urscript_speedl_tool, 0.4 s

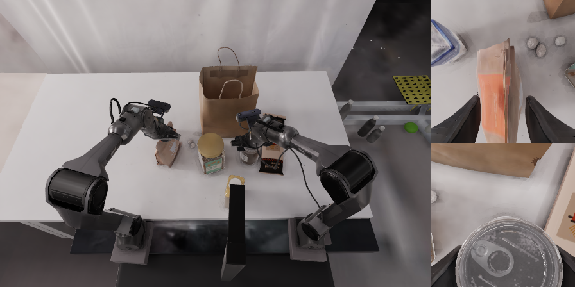R 124 799 471, -5 95 31, 98 -2 21, 72. L -185 751 481, 12 94 32, 94 0 -34, 37. Camera 900, 0 86 51, 100 0 0

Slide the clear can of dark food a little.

speedl(in_tool([-0.004, -0.001, 0.013, 0.00, 0.01, 0.01]), a=5) # right
rq_move(177) # right
speedl(in_tool([0.000, 0.000, 0.000, 0.00, 0.00, 0.00]), a=5) # left
rq_move(162) # left
